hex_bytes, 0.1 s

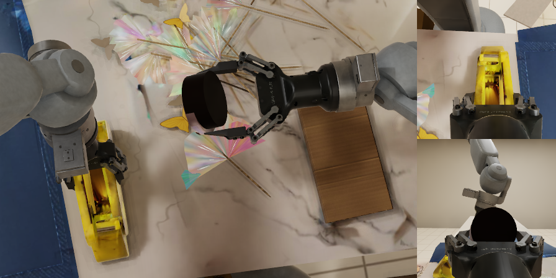R -7 950 238, -99 0 -13, -13 0 99, 87. L -180 1104 138, 6 95 -31, -98 0 -19, 66. Camera 1168, 0 98 19, 100 0 0

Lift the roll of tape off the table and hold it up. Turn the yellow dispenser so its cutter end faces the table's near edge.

8008008008008008008CB8008008007F9808805126
